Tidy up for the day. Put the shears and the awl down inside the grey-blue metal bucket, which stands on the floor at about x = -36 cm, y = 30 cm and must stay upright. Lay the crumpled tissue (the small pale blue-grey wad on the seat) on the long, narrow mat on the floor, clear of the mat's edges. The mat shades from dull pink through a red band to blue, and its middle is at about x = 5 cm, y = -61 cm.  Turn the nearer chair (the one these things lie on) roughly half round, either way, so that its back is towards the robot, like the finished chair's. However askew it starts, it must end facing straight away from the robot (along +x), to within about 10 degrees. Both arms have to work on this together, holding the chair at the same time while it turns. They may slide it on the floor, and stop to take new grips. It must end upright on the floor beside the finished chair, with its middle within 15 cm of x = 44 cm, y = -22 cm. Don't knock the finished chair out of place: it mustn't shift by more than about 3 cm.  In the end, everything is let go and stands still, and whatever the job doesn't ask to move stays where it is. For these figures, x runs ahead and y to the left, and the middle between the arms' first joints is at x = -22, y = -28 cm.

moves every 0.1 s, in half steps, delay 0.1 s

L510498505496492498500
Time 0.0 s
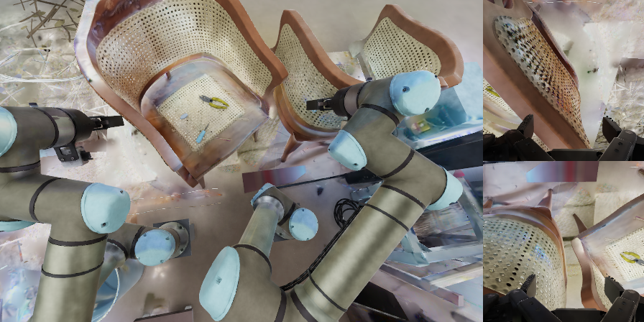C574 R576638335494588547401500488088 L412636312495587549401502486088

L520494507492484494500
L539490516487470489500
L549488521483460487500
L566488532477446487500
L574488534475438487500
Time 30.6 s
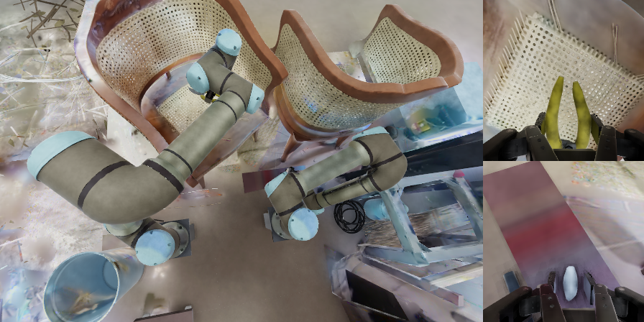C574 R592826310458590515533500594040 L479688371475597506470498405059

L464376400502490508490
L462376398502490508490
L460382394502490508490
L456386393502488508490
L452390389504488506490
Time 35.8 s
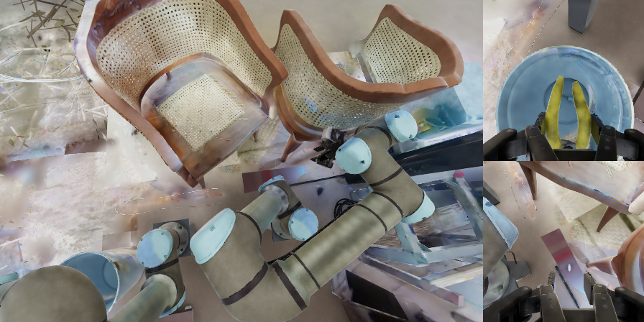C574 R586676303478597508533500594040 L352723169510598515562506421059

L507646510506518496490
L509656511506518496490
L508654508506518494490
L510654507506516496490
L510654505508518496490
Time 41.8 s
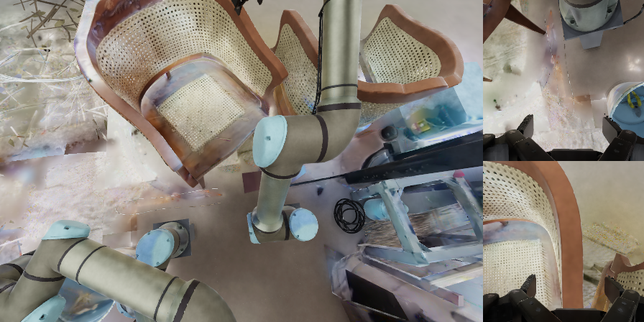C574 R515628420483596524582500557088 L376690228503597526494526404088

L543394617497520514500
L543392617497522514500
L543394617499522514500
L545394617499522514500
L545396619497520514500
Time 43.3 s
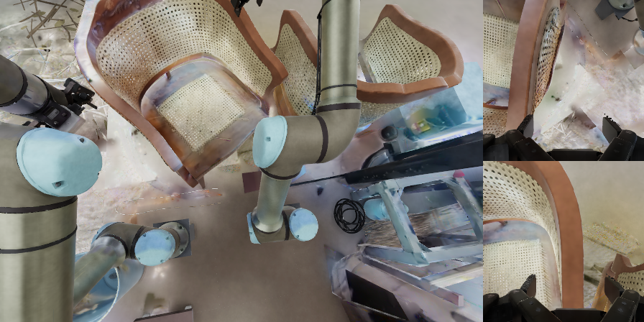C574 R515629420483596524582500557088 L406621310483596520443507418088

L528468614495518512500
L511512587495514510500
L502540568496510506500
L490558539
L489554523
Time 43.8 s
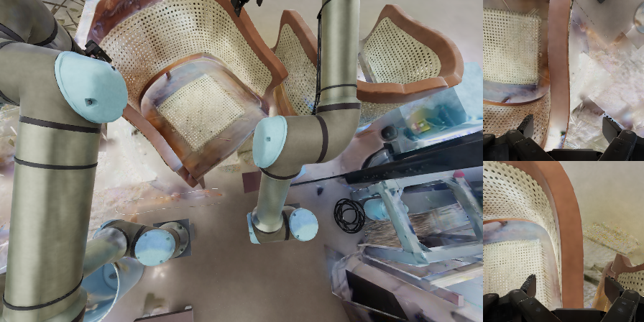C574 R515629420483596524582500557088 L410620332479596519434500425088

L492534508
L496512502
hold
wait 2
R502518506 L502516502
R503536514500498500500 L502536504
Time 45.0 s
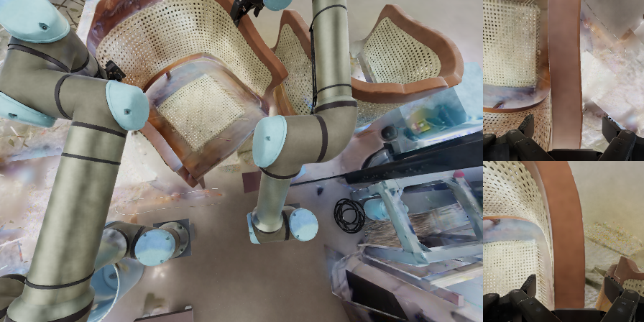C574 R514643425483596524581500558080 L407640336478596519434500425080

R496518504500500500489 L498518504500500500489
R500504500500500500482 L500506500500500500481
R500500500500500500492 L500506500500500500491
R500500500500500500486 L498504500500500500486
R500500500500500500493 L498500500500500500494
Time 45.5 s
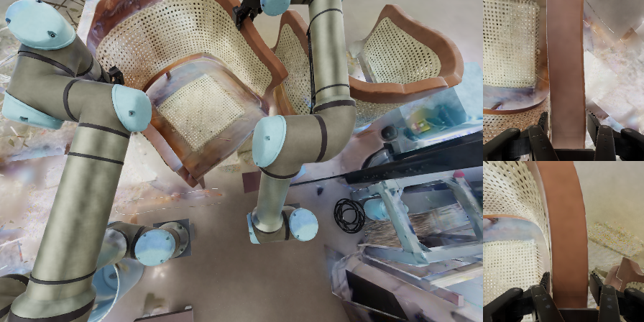C574 R513647426483596524581500558054 L407644337478596519434500425054

R500500500500500500486 L500500500500500500487
R500500502502500500492 L500502500498500500492
R502502502502500500460 L498502500498500500460
R500500500500500500460 L500500500500500500460
R500500500500500500460 L500500500500500500460
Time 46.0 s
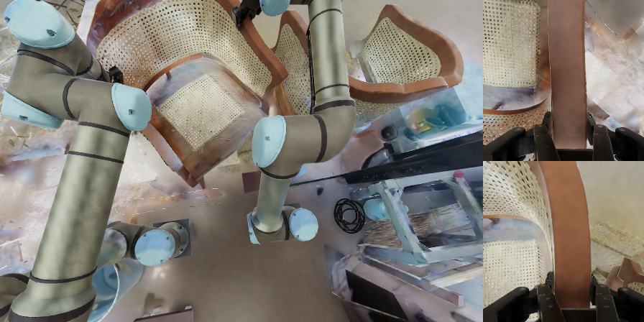C574 R513647425483596524581500559045 L407643337479596519434501425045

R500500500498500500460 L500500500500500500460
hold
hold
hold
hold
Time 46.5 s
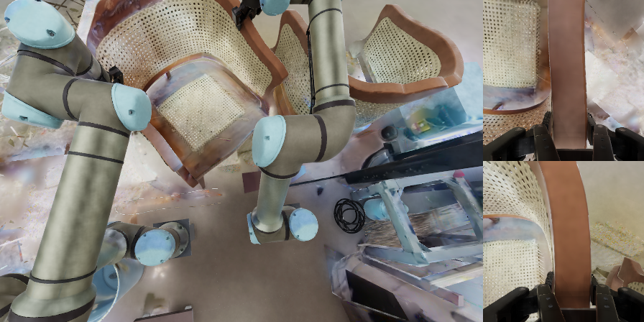C574 R513647425483596523581501559045 L407643337479596520434501425045

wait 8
R498498500 L498500500
R496498500 L496500500
R492494500 L492500500
R488492499502500498490 L488498499
R482486499 L480498499500500498490
R478484499502500496490 L476498499
R474482495 L470498498500500496490
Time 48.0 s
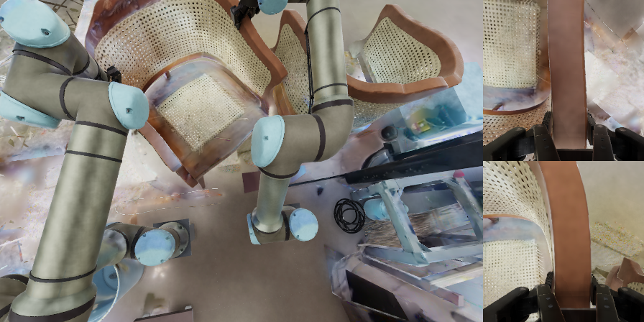C574 R511645425484596523581499558045 L405643337480596520433502425045

R476482491500502496490 L470498498
R479484481500504498490 L466498496500502498490
R481484475500506496490 L464498496500504498490
R490490469500506498490 L468498496500506498490
R496494470500506500490 L474500497500506500490
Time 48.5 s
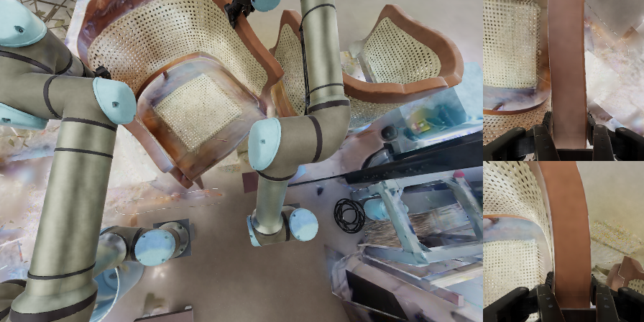C574 R507642422487596524583497556045 L399643336483597520432504427045

R504498466500506500490 L480500497500506502490
R502498468500506500490 L480500497500506502490
R502498466500506500490 L480500495500506500490
R500496468502506500490 L480500497500506500490
R500498466502508500490 L480500497500506500490
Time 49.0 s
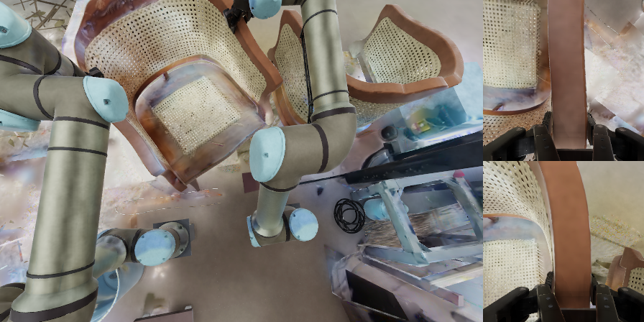C574 R508642415489596524585497552045 L396643336485597521428504431045

R500496468502508500490 L478500497500506502490
R500496468500508502490 L480500499500506502490
R498496468500506502490 L480500499500506502490
R498496468500506502490 L480500499500506500490
R498496468502506500490 L478500499500506500490
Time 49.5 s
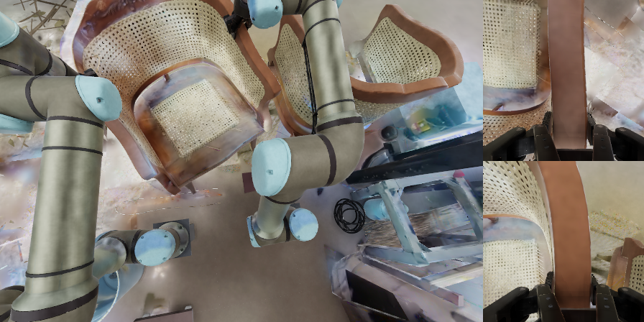C574 R509642408490596525588497547045 L392643335486597521424503435045

R498496468502506500490 L478500499500506500490
R498496468502506500490 L480500499502506502490
R498496468500506500490 L480500499502506502490
R498496468500506500490 L480500499500506502490
R496496468500508500490 L480500499500506500490
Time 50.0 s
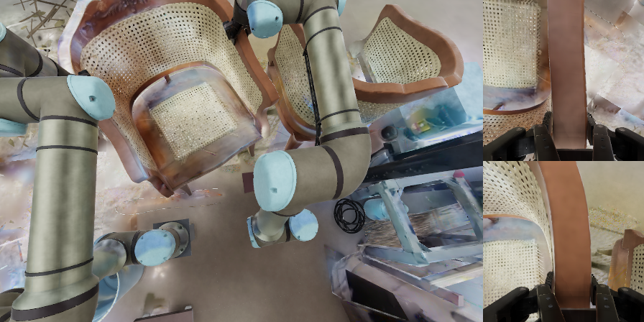C574 R509642402491596525591497542045 L388643335487597523421504439045

R498496466502508500490 L480500501500506500490
R496496468502508500490 L480500501500506500490
R496496468502506500490 L480500501500506502490
R496496468500506500490 L480500501500506502490
R496496468500506500490 L480500501500508502490
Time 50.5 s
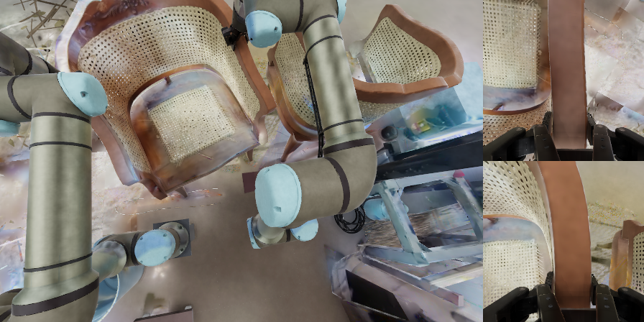C574 R509642395493596526593497537045 L385643334488597523418504443045

R494496468502506500490 L480500501500508500490
R496496468502506500490 L480500501500508500490
R496496468502506502490 L482500501
R496496470500506502490 L482500503500506500490
R495496476 L484500503
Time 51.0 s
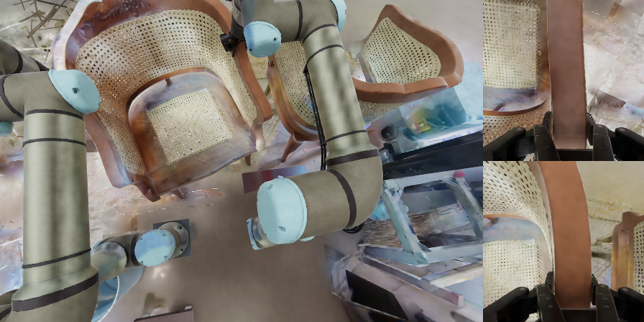C574 R508642388494596526595497532045 L381643334490597524415504448045

R495496484502504500490 L488500503
R497498490 L494500502
R496496494 L496500502
R496496498 L496500502
R496496498
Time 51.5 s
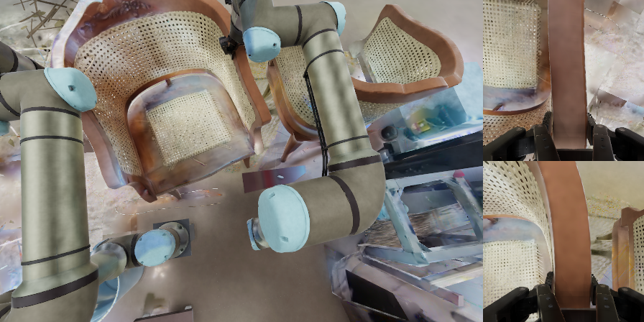C574 R508642385495596527595497530045 L380643334490597524414504449045

R496496498
R496496498
R496496498
R496496498
R496496498
R496496498
R496496498
R496496498
R496496498
R494496496 L494500500502500502490
R492496492 L490500499
R491496481500502500490 L484500501502504502490
R492496471500506500490 L480500501500506500490
R492498463500508500490 L478500503500508500490
R492498459500508500490 L478500503500508500490
R492498458500508502490 L476500505500508502490
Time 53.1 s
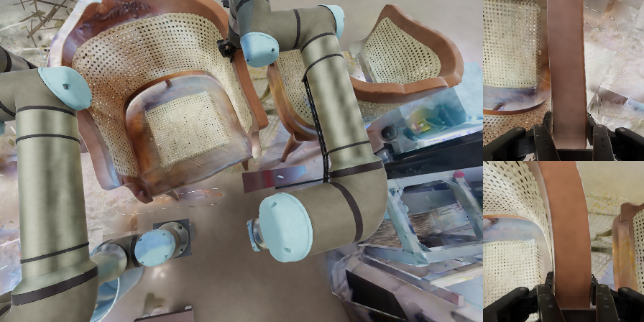C574 R507642380496596527596497526045 L377643334491597525412504453045

R490498457500508502490 L476500505500510502490
R490498457500510500490 L476500505500508502490
R488498459502510500490 L476500505500508500490
R488498457502510500490 L476500505500508500490
R488498457502508502490 L476500507500510500490
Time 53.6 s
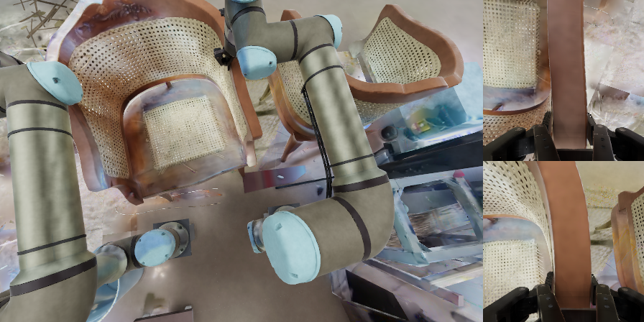C574 R505642371498596527598497519045 L372643335493597525409504459045

R486496459500508500490 L476500505500510500490
R486498459500508500490 L478500507500510500490
R486498459500510500490 L478500505500508500490
R486498459502510500490 L478498507502508502490
R484498459502508500490 L478500507502508502490
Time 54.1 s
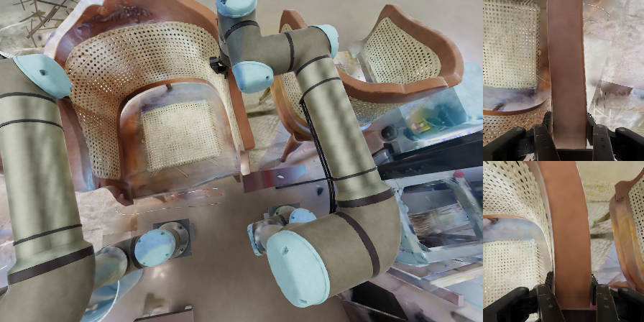C574 R503642363500596527599497512045 L368643336495597525406504466045

R484498459500508500490 L477498509502510500490
R484498459500508502490 L477498511500510500490
R484498459500510502490 L479498511500510500490
R484500457502508502490 L479500509500508502490
R484500459502508500490 L482500505500508500490
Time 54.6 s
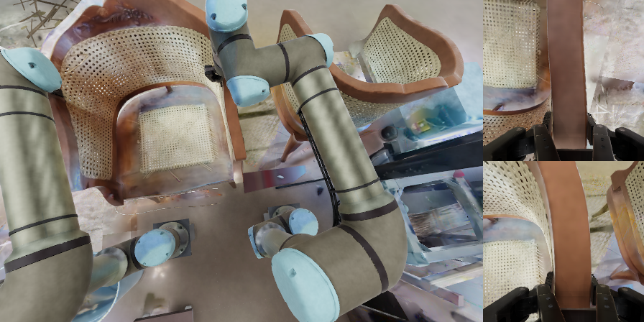C574 R500642354502596527600497505045 L363643337496597526404503474045

R490502459502508502490 L488500503502508502490
R494506462502508502490 L492500502502508502490
R502508468502506504490 L500500500502506502490
R503506476 L502500498
R503504488 L504500498
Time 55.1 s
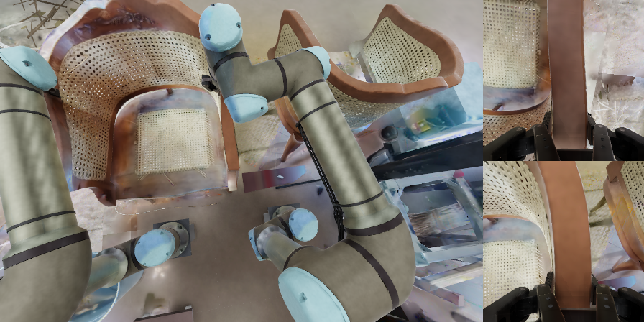C574 R499643346502596528600498499045 L361643337497596526402503479045

R500500494
hold
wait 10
R502502496 L504500498502500502490
R506506494 L508500494
R508508492502500502490 L510500495
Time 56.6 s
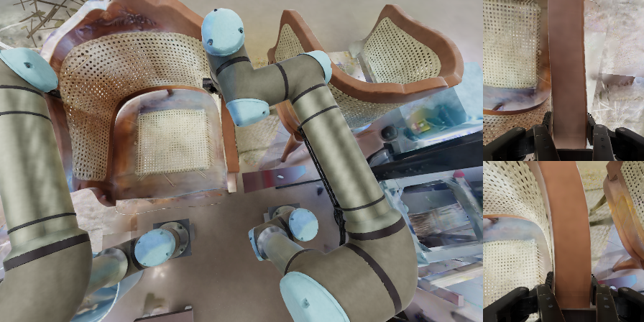C574 R499644345502596528600498499045 L362643337497596527402502479045

R508506494 L508500496502500502490
R506504494 L506500496
R504502496 L504500496
R502502496502500502490 L504500498
R504502496 L504500498
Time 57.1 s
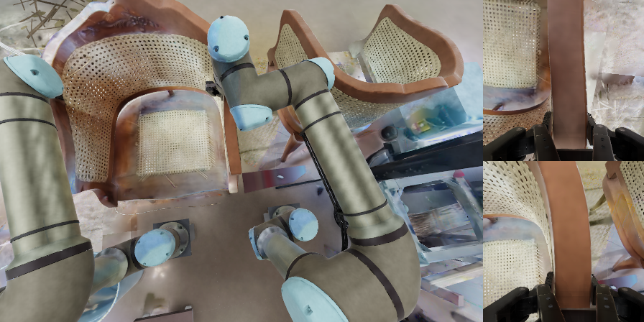C574 R501646344502596528600499499045 L364643335496596527402502479045

R504504496 L504500496502500502490
R502504494 L504500496
R502502496
R502500496 L502498498
R504498500500498504490 L504496502
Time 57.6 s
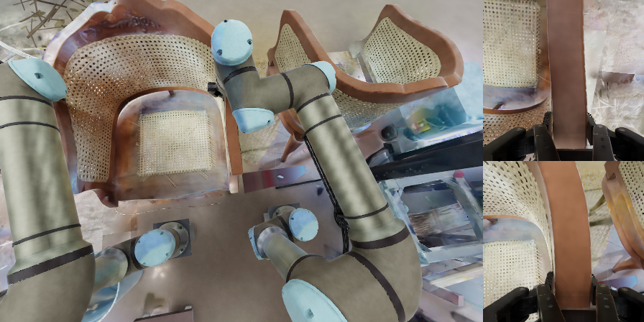C574 R502647344501596529600499498045 L365643335495596529402501480045

R506498504 L506492506498498502490
R510496509 L509488511
R511496513500500502490 L513484517498500504490
R513494515498502502490 L513482523
R513494515 L512482529498502504490
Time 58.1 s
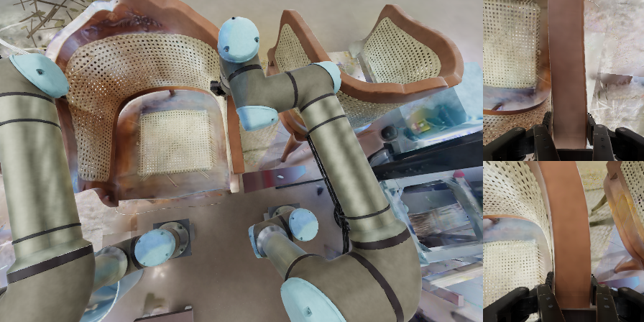C574 R504646345499596528600501499045 L366642337494596526402499479045

R505496510498506502490 L506484534500504502490
R502496508498506502490 L502484540500506502490
R492496500498510502490 L492490542500510500490
R486498493500510500490 L486494541500510500490
R481498489500510500490 L482498539500510500490
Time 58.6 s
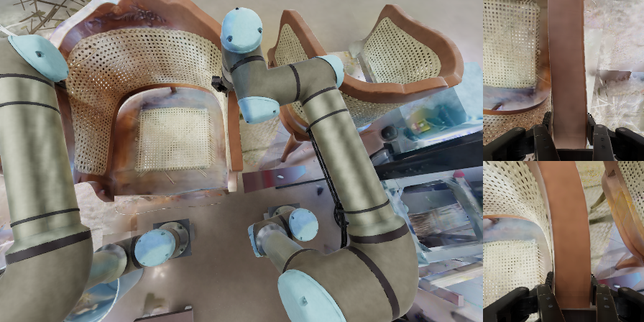C574 R504646346499597526600503495045 L366639344493597525401498483045

R480498491502510500490 L482498537502510500490
R480498491500510500490 L482498539502510500490
R481498489502510500490 L482498539502510500490
R480498491500510500490 L484498541500510500490
R480498491500510500490 L484498539500510500490
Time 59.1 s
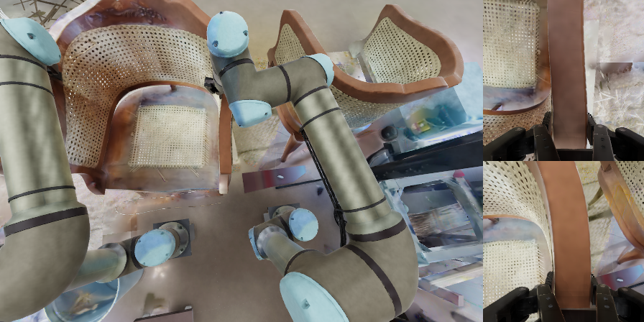C574 R499646344501596526599503487045 L362639352495596526400497490045

R478498491500510500490 L484498541500510500490
R480498491502510500490 L486498539502510500490
R480498493502510500490 L486498541502510500490
R480498493502508500490 L488498539502510500490
R478496495500510498490 L488498543500510498490
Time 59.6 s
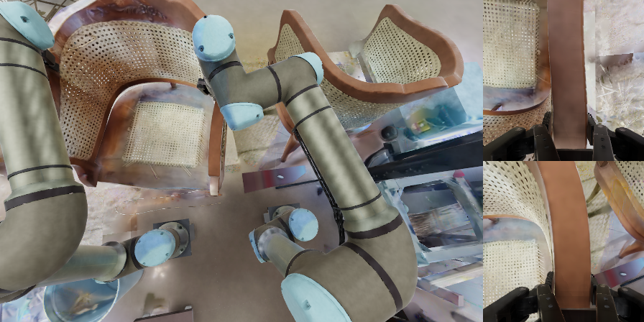C574 R495646342502596526598503480045 L358639360497596526400497498045

R478498493500510498490 L488500541500510498490
R478498493500510500490 L488500543500510498490
R480498493502510500490 L492498542502510500490
R480498495500510500490 L492498542502510500490
R480498495500510500490 L492500542502510500490
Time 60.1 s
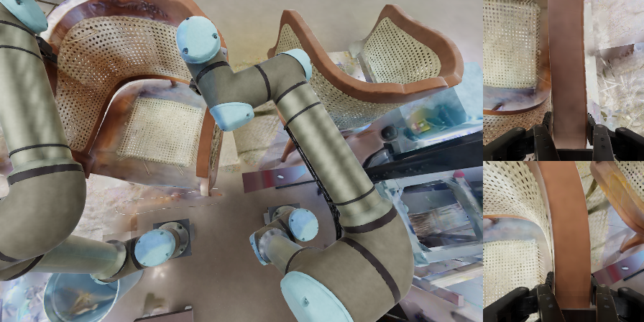C574 R489646340505596526596503472045 L355639369499597526400497505045

R478498495500510500490 L490500541500510498490
R474498493502510498490 L488502541500510498490
R472498492502508498490 L486506535502510498490
R472500490502508498490 L484508529502508498490
R476500491 L485510519502506498490
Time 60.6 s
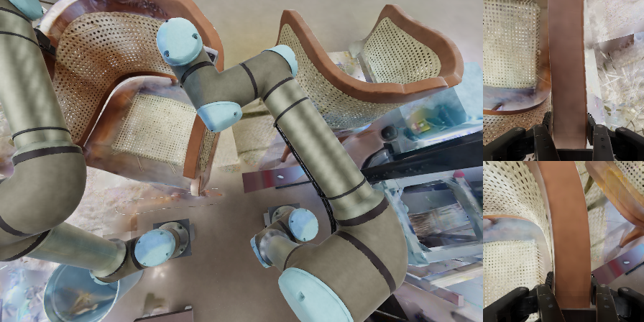C574 R484646339507596526594502466045 L351640377501596526401498513045

R480500493502504498490 L487508513
R490498495 L496506506
R496498498 L500502506
L504500506
L504500506
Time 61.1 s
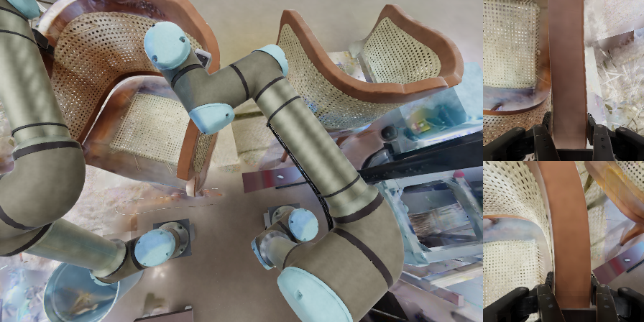C574 R480646337508596526593502464045 L349641378502596527401498514045

L504500504
L504500504
L504500504
L504500504
L504500504
L504500504
L504500504
L504500504
L504500504
R498498500 L500502502
R494498498 L494506502502502498490
R490498497500500498490 L492506500
R492498498 L494506500
R496498500 L496504500502500498490
R496500500 L498502500
R496500500502500498490 L498502502
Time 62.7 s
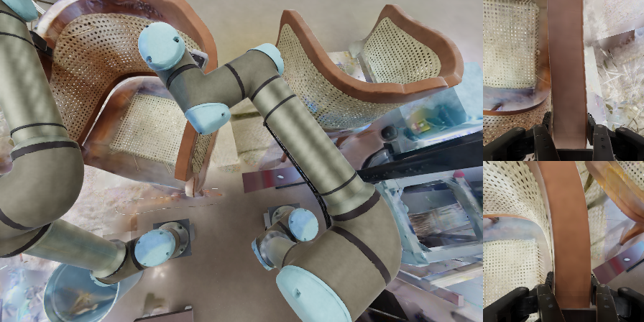C574 R478646337509596526593501464045 L347642377503596527401499515045

R496500500 L498502502
L498500502
R496498500 L498500502
R498498500502500500540 L500500502500500498540
R498498500502500500540 L500498502500500498540
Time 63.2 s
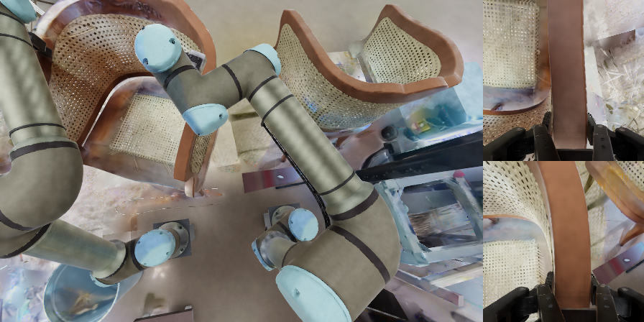C574 R477646336510596527593500464045 L346643377504596528401500515045

R500496500500500500540 L502496500500500498540
R500496496500500500535 L500496500500500500535
R498474492500500500523 L498480494500500500522
R497456488500500500510 L497460490500500500510
R493420486500496500500 L495434476
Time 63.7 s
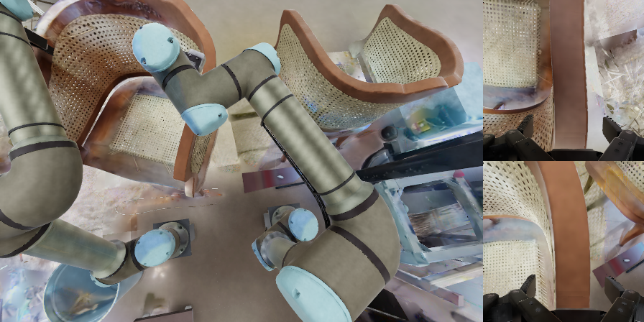C574 R477644336510596527593501464088 L346640377505596528401501515088

R491402485500492500500 L494420468
R493390518500476504500 L491422443502496500500
R497394546500460506500 L488428427502492500500
R503404592502440508500 L488464429502490500500
R504410610506430508500 L491490445500492500500
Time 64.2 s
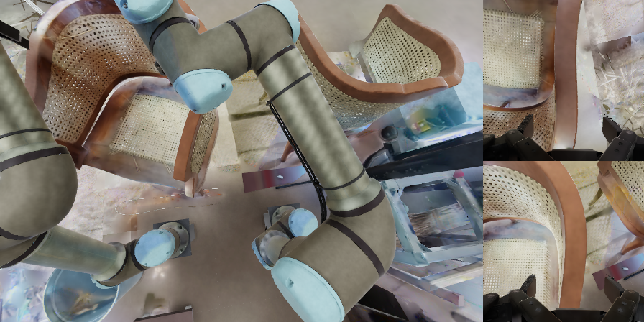C574 R476622339502596528598503481088 L344625366504596528401501512088

R506426635510422509500 L495522476
R504436638514420509500 L498534498
R503450650520418509500 L500526508
R501456654524418509500 L502510504
R495478658528424508500
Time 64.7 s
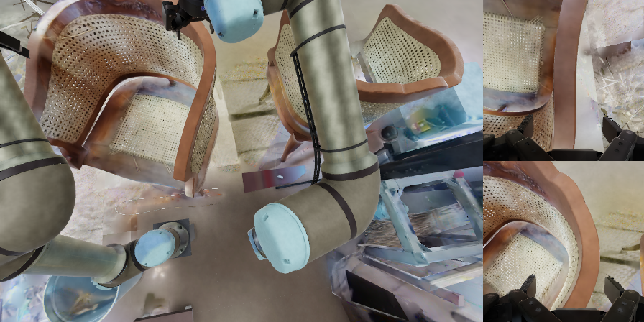C574 R477606370477592531590508542088 L343629362503596528400501509088

R487496654528428508500
R477528627524446505500
R472544605518460505500
R470556562510482501500
R476552541504492500500
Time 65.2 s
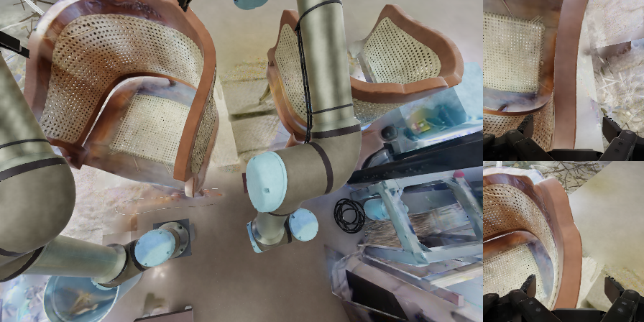C574 R472609399458585532562501578088 L343629362503596528400501509088

R485532513
R494516506
hold
hold
hold
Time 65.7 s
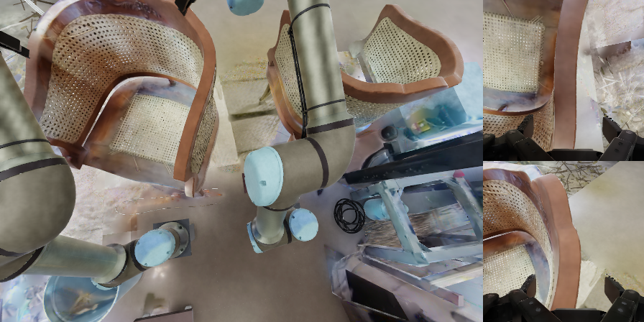C574 R470615402458585533561500579088 L343629362503596528400500509088

R492518504 L502520504
R485534509 L503538510
R473560518 L505566518
R468574526 L505580524
R469570524500500500485 L503576522500500500485
R477554519500500500485 L503558518500500500485
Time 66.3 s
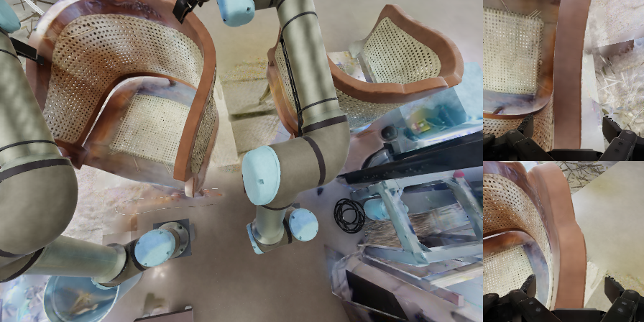C574 R465625405458584533561500579087 L344641365503596528400500509087

R487530511500500500475 L501532510500500500475
R494516506498500500488 L500520506500500500488
R498506502500500500481 L498508502500500500481
R498504502500500500491 L500506500500500500492
R500502502500500500488 L500504500500500500489
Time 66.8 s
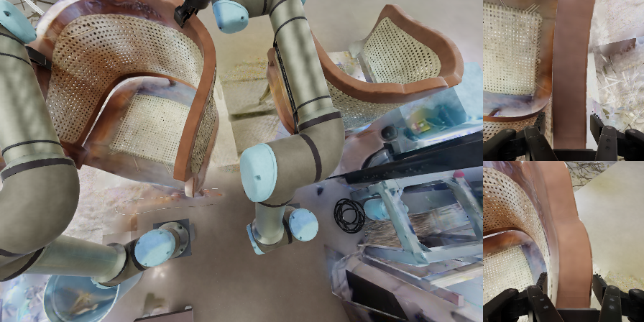C574 R463630407458585532561500579058 L344646367503596529400500509057

R500498500500500500495
R500500500500500500492 L500500500500500500492
hold
R500500500500500500493 L500500500500500500493
hold
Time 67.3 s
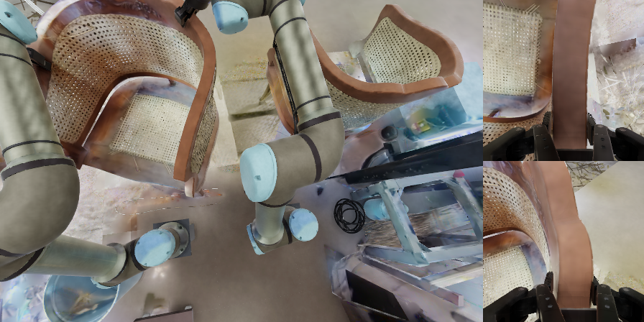C574 R463630407457584533561500579046 L344647367503596529400500509045

hold
hold
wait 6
R500500500500500500490
hold
L500502500500500500460
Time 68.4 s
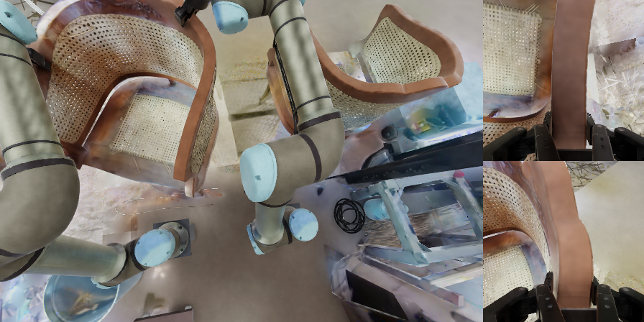C574 R463630407457584533561500579046 L344647367503596529400500509043

L500502500500500500460
L500502500500500500460
L500502502
L500502500
L500502500
R502500500 L502500500
R502498498 L502498498
R504496496 L504496496
R506496494 L504494494
R507494490 L507492490
R507492486 L507492488502500502490
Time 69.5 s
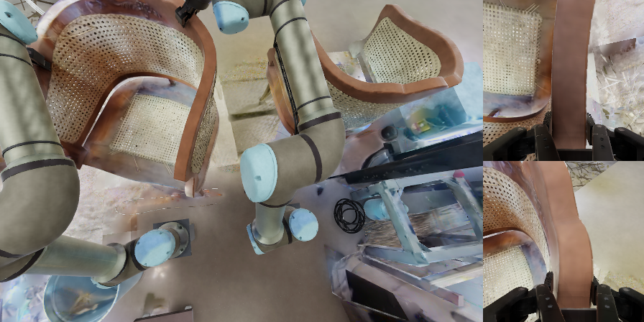C574 R463630407457584533561500579046 L345646366503596529400500509043

R509490484502500502490 L509488484
R511488483 L511486485
R515488481504500502490 L515486485502500502490
R519488481 L517484487
R529488478504504502490 L524484495502504502490
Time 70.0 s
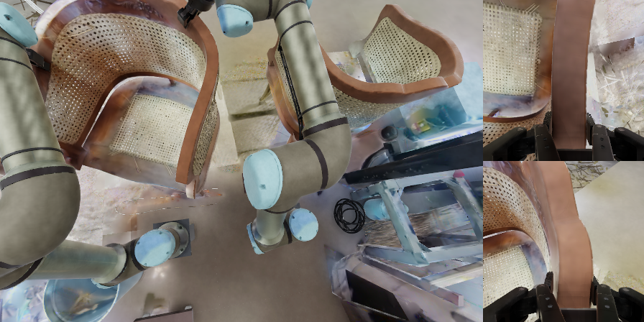C574 R466628404457584534561500579046 L347644364501595531400498509043

R535488480502506502490 L528486504502506500490
R539492484502508502490 L529490514502508500490
R535496490500506500490 L527496520500508500490
R532498494502506500490 L525498525498508500490
R532498494500508500490 L524500527498508500490
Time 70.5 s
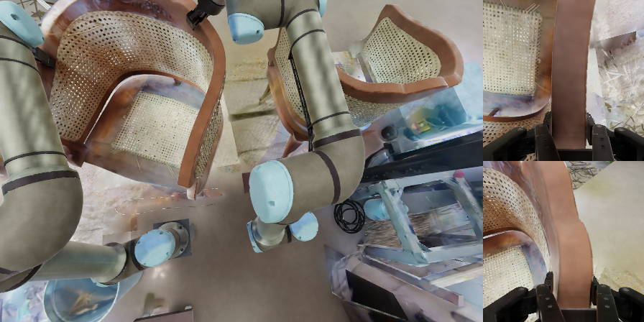C574 R473627401457583537565500576046 L353641366502595532401498514043

R533498492500508500490 L524500527500508500490
R533498492500508500490 L527500526500508500490
R533496492502506500490 L527500526500508500490
R531498492502506500490 L525500525500508502490
R531498492500506500490 L527502526500508500490
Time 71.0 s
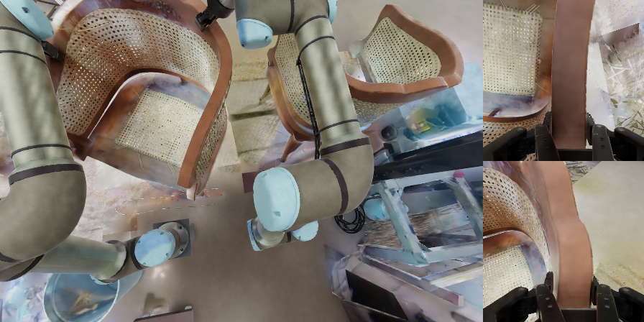C574 R481627400460583540569499572046 L358641372504595531402498520043

R531496490500508500490 L527502526500508500490
R531496490500508500490 L527502526500508500490
R531496490500508500490 L527500524500508500490
R531498490500506500490 L527500524498508500490
R531498490500506500490 L529500524498508500490
